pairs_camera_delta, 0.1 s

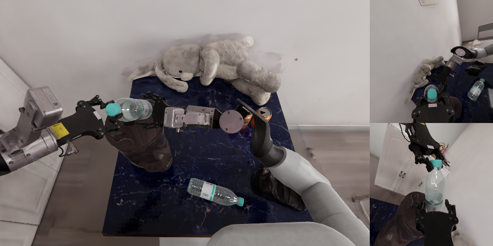R -124 -37 569, -97 -13 22, 11 -99 -9, 71. L -173 -28 461, 60 -40 69, 58 81 -3, 30. Camera 823, 0 -53 -85

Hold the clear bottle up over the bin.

R: position x=-5 y=+0 z=+1 rotation rx=+0.0 ry=+0.0 rz=-0.1 | L: grip=-30
